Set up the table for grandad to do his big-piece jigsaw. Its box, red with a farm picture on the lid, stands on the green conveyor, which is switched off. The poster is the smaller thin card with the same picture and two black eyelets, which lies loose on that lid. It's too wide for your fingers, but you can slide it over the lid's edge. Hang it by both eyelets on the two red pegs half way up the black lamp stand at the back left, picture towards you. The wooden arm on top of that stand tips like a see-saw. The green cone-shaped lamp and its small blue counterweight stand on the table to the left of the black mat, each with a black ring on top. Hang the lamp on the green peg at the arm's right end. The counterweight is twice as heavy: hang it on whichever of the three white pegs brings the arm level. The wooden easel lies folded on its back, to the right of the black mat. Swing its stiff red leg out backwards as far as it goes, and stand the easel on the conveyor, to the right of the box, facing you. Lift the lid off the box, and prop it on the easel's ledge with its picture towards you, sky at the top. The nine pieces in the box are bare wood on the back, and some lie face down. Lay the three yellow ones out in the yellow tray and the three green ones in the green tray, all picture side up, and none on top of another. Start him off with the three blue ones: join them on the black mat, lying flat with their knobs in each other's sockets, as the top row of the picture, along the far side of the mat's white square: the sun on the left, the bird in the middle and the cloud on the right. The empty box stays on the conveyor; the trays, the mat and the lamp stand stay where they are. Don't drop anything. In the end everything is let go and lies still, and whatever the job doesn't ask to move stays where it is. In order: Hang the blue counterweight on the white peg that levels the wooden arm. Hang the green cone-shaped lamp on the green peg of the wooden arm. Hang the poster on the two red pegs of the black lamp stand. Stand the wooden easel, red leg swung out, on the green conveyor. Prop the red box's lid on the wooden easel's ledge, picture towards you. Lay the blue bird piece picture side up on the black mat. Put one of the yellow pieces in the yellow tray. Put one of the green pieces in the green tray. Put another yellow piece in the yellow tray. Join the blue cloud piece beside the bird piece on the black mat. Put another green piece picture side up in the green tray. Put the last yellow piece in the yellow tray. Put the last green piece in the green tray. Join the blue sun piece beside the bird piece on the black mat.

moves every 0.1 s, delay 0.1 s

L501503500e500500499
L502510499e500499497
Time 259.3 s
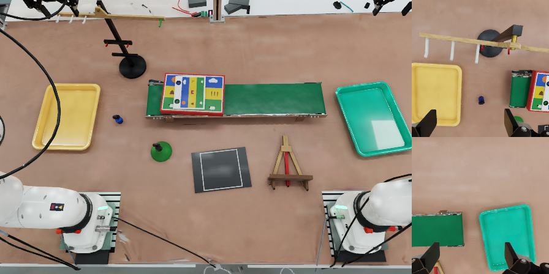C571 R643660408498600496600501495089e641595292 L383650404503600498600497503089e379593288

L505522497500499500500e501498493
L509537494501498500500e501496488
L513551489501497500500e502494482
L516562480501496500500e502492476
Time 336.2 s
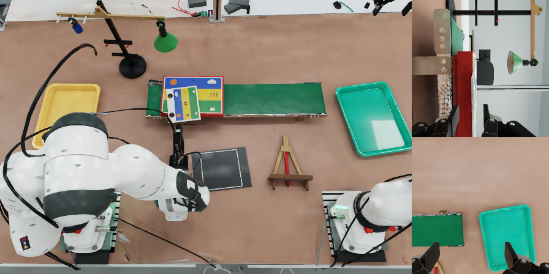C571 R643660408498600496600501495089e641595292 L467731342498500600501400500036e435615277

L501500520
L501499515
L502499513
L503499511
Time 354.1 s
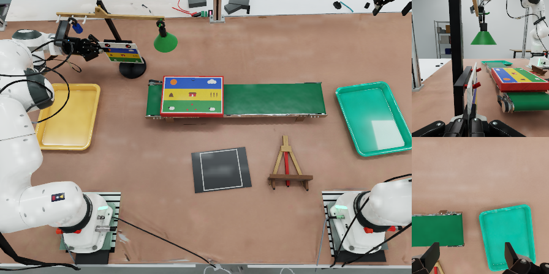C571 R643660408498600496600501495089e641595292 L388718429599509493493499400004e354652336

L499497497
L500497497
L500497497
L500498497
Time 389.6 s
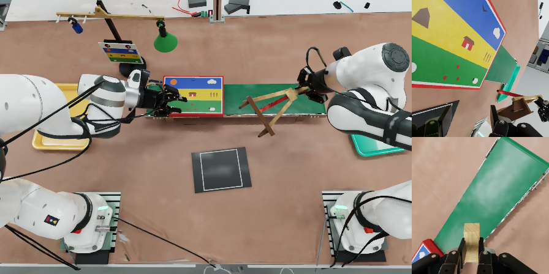C571 R580695363478591536559541430021e644590245 L470711356587549507544418537055e387591278

R515486512515481485490 L458491508513511478500
R515486512515481484490 L457496508513511478500
R515486513514481483490 L456500507513513479500
R514486513514482482490 L456502507513513479500
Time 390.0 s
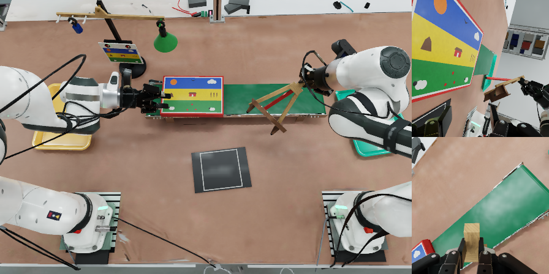C571 R582691368483588544574541447021e643591242 L458709358595531507529407523055e383592285

R514486513514483482490 L455503509513514479500
R514485513513483482490 L455503510513514479500
R514485514513483481490 L455504510513514479500
R514484514513483480490 L468504506508512485500
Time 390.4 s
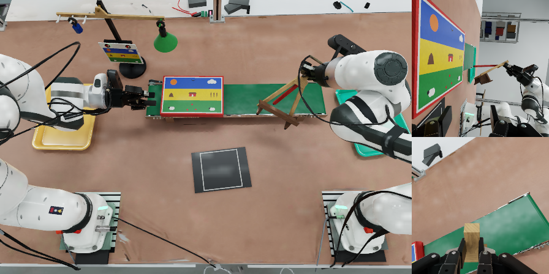C571 R585686373490583555589532468021e640591240 L443709362600508500508400503055e379600301

R514483515513483480490 L481503501504509491500
R513483515513484480490 L493500496501508495500
R513483516513484480490 L499495491500507497500
R513492520512484481490 L499492489499507498500
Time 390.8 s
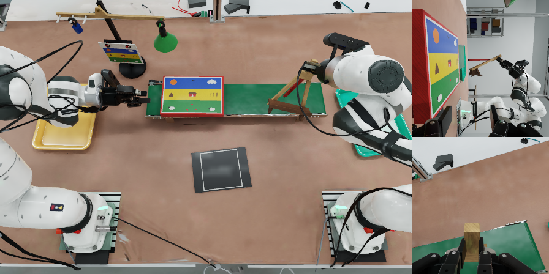C571 R587682377495577563597519484021e636592238 L438712365600501498501400499055e377606311

R512501523512485481490 L499492488499507499500
R510513521508490487490 L499494491499505499500
R507523517504494492490 L498496495499503500500
R503527512500497497490 L498497498
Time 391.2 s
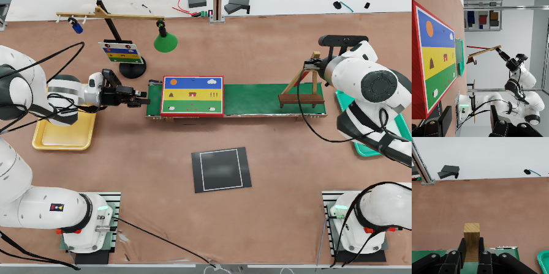C571 R590681383499569572600504498021e629592239 L439711363600500493500400499055e377606311

R500525510 L498498499
R498520508 L498498500
R498516507 L498499501
R497514506 L498499501
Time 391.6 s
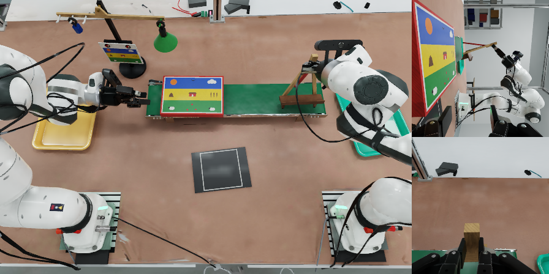C571 R591687385499569572600501500021e623592243 L439710362600500492500400500055e377606311

R497511505 L499499500
R497511505
R497511505
R498511504
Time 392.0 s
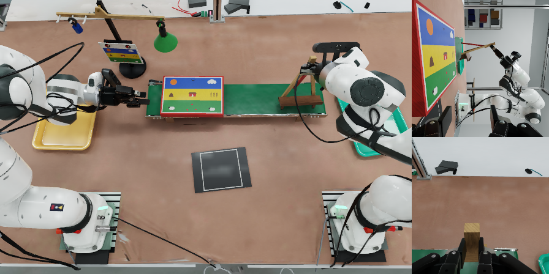C571 R590690385499569572600501500021e620592245 L438710363600500492500400500055e377606311

R498509504
R498506504
R498505504
R498504503
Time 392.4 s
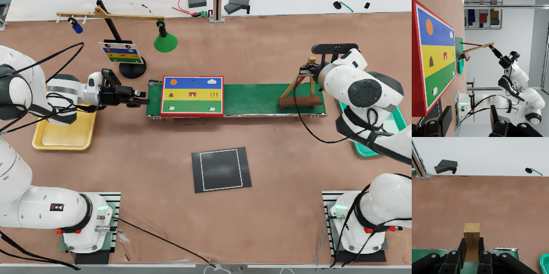C571 R591691385500569572600501500021e619593246 L438710363600500492500400500055e377606311

R497504503
R497503503
R498503503
R498502503
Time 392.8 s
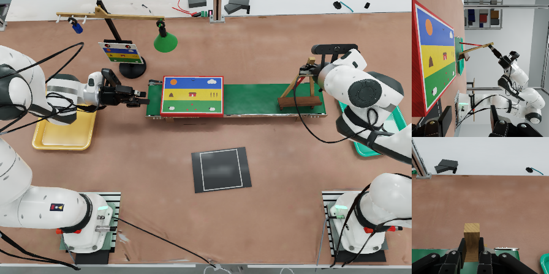C571 R590692385499570572600501500021e619592247 L438710363600500492500400500055e377606311

R498500503500500501524
R499499503500500500524
R499499501500500500524
R500500500500500500515
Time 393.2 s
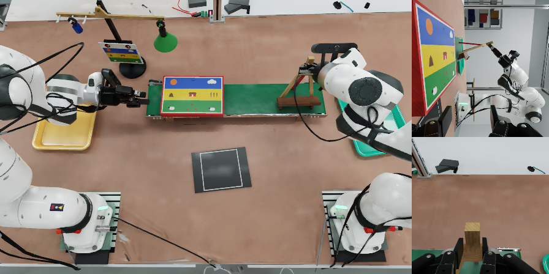C571 R590692386498570572600503500041e619592248 L438710362600500492500400500055e377606311

hold
R501502498
R501502498
R501502498
R501502498
R501501498
R501501499
R501501499
R501501499
R501501499
R501501499
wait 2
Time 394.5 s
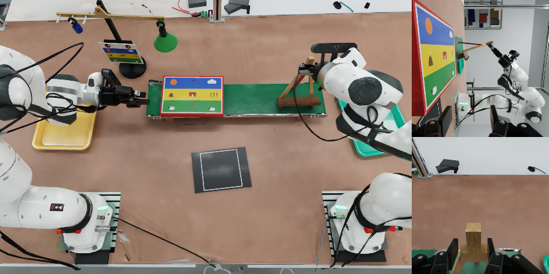C571 R590692386498570571600502500044e621592247 L438710362600500492500400500055e377606310

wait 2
R501487487
R501475475
R501463463
R501455455
R502462462
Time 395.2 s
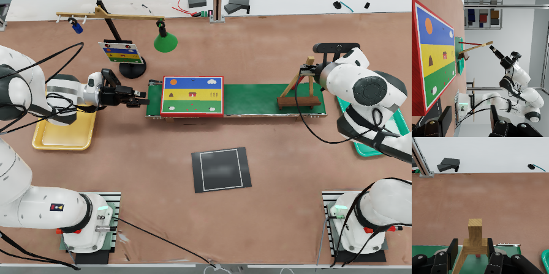C571 R589687381497572570600503500044e627592241 L438710362600500492500400500055e377606310

R505472472503500498500
R508485483
R510494491
R508497494
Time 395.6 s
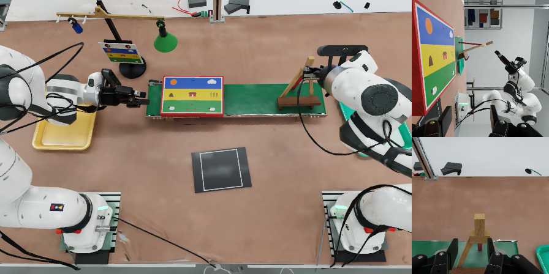C571 R588681375498569572600503500044e634594232 L438710362600500492500400500055e377606310

R506497496
R505495497
R503495497
R502496497
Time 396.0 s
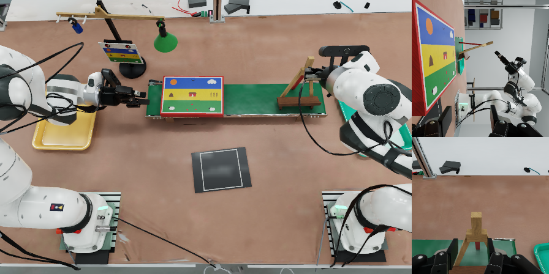C571 R590680375499570571600502500044e634595230 L438710362600500492500400500055e377606310

R500498497
R499499497
hold
hold
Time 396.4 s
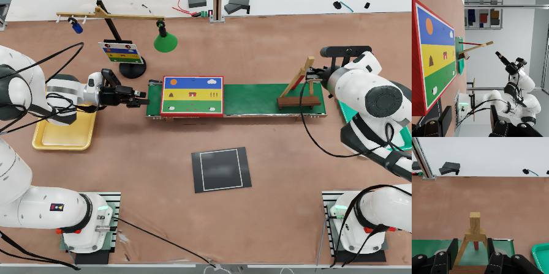C571 R590680373499569572600502500044e635595229 L438710362600500492500400500055e377606310

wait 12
R497502501499499500500e501498505
R490506501497497498500e503495512
R478511499495494494500e505491523
R464517498492490490500e507486537
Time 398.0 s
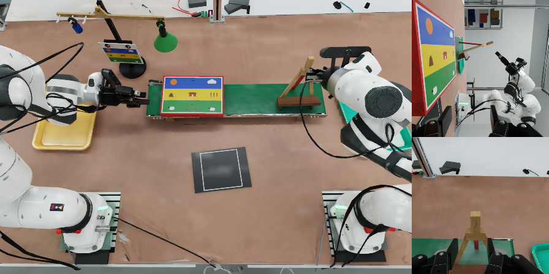C571 R589681372499571571600500502044e636595230 L438710362600500492500400500055e377606310

R449522499490486485500e507482554
R439527501489482481500e502480571
R431532504489480476500e494481585
R425537506490478473500e482485596
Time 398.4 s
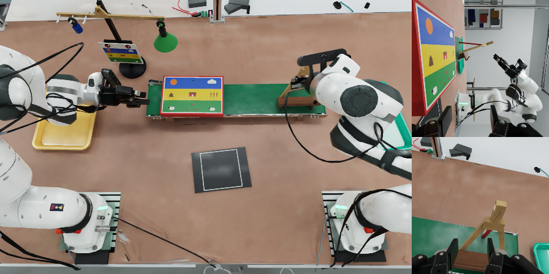C571 R575687368502577564597483518044e637592241 L438710362600500492500400500055e377606310

R420541507493477469500e468492602
R416543509496476467500e453502602
R411544509501475465500e437513597
R407544509506475464500e422525587
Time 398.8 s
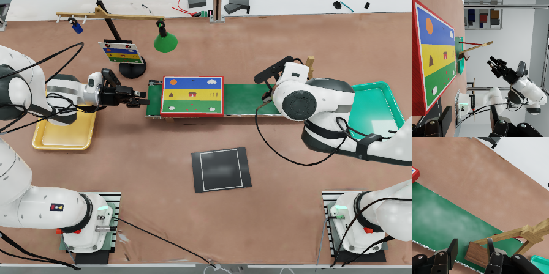C571 R554697365513578561579454541044e629590264 L438710362600500492500400500055e377606310

R402543507512476464500e410537574
R398541503517477465500e402548557
R395537497521477468500e397558539
R394533489525478471500e398566520
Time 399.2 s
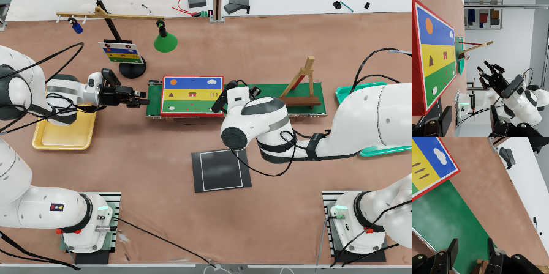C571 R531707363523565573549428549044e609597280 L438710362600500492500400500055e377606310

R396528481528479475500e404571503
R400523472530481479500e412574489
R407519465530482483500e423575479
R415515460529483487500e435572473
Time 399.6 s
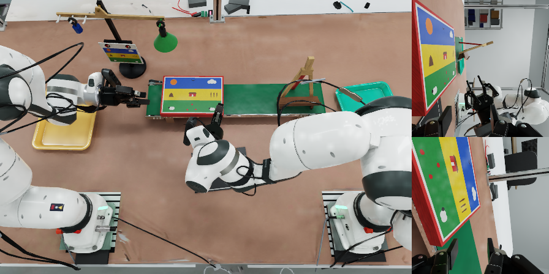C571 R504715353519537591516407534044e584615281 L438710362600500492500400500055e377606310

R426511459527485491500e448567471
R439508463523487494500e460558472
R452505471519490497500e471548478
R464502483513493499500e481535486
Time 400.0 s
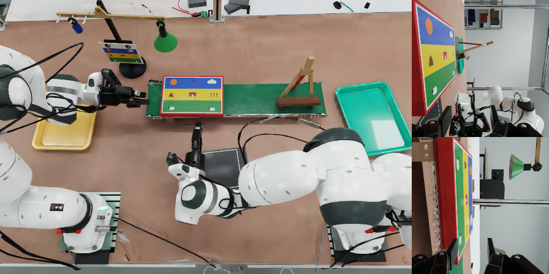C571 R485719337508511599501401511044e568631272 L438710362600500492500400500055e377606310

R475500495508495501500e489522494
R483499504505497502500
R487498508503497502500
R489498507503497502500
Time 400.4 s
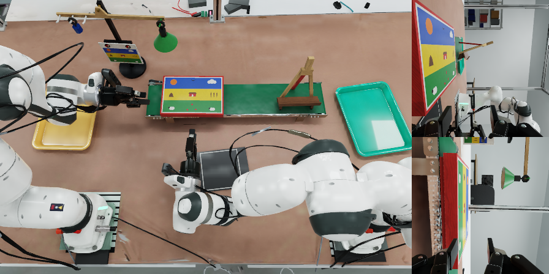C571 R481719333505504600500400504044e565637268 L438710362600500492500400500055e377606310

R489500505502497501500
R489501504502497501500
R491502503502497501500
R494504503
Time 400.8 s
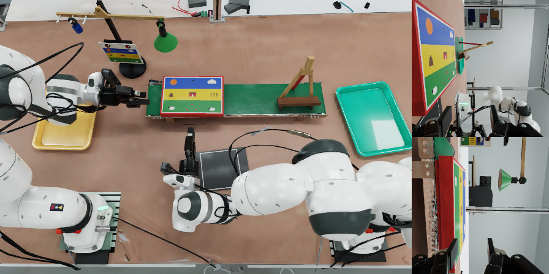C571 R479718334503502600500400502044e565638268 L438710362600500492500400500055e377606310

R497504502
R499503502
hold
hold
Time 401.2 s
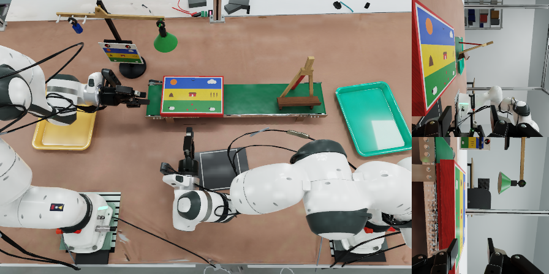C571 R478719335502501600500400501044e564639268 L438710362600500492500400500055e377606310

hold
R501511509
R501521518
R501529524
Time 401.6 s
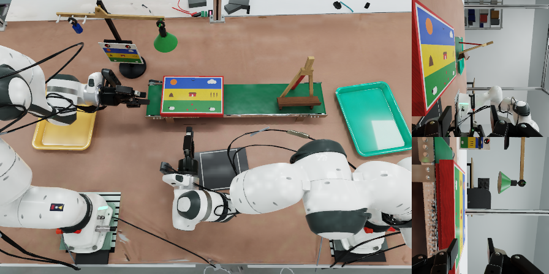C571 R478720336503501600500400501044e564640269 L438710362600500492500400500055e377606310

R500526522
R499523520
R498519516
R497516513
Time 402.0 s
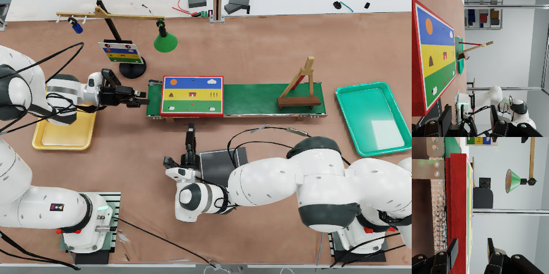C571 R479728343503501600500400501044e563645272 L438710362600500492500400500055e377606310

R497514511
R497512510
R497511509
R497510508
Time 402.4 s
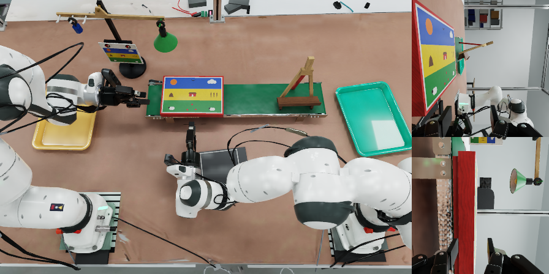C571 R479731346503501600500400501044e562647273 L438710362600500492500400500055e377606310

R497509508
R498509508
R498508507
R498506505
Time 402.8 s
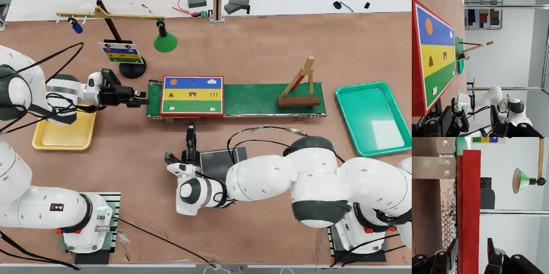C571 R479733348503501600500400501044e561649274 L438710362600500492500400500055e377606310

R497504503
R497502501
R497502501
R498501501
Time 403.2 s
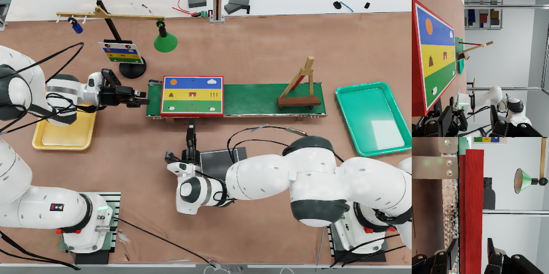C571 R479734348503501600500400501044e561650274 L438710362600500492500400500055e377606310

hold
hold
hold
hold
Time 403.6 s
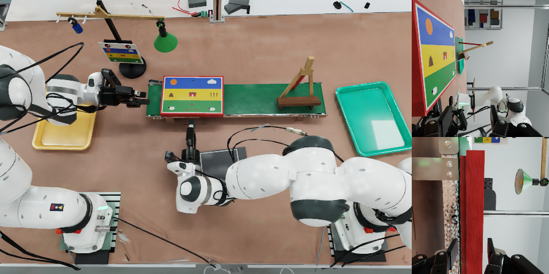C571 R478734349502502600501400502044e561650274 L438710362600500492500400500055e377606310

hold
hold
hold
hold
hold
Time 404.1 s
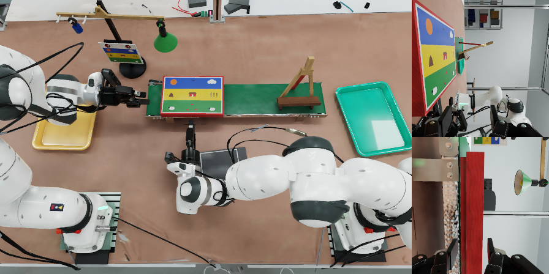C571 R478734349502501600501400501044e561650274 L438710362600500492500400500055e377606310

hold
R501500506
R501499511
R501499512
R501500509
R500501506
R500501503
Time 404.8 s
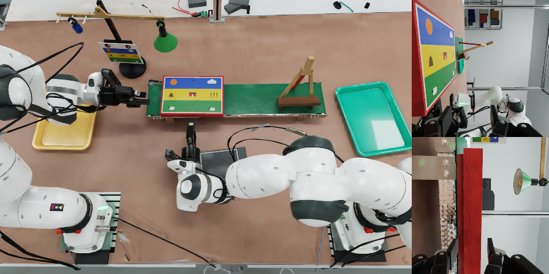C571 R479734351502500600501400500044e561650275 L438710362600500492500400500055e377606310

R500501502
R500501505
R500501508
R500501511
R501501512
R501501510
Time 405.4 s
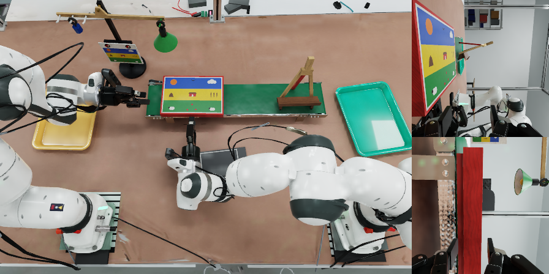C571 R479734353502501600501400501044e561650275 L438710362600500492500400500055e377606310

R500501509
R500501509
R500501507
R500501505
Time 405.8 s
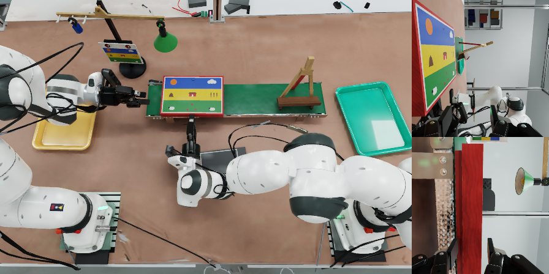C571 R479734355502501600501400501044e562650276 L438710362600500492500400500055e377606310

R500501503
R499501502
R499501502
hold
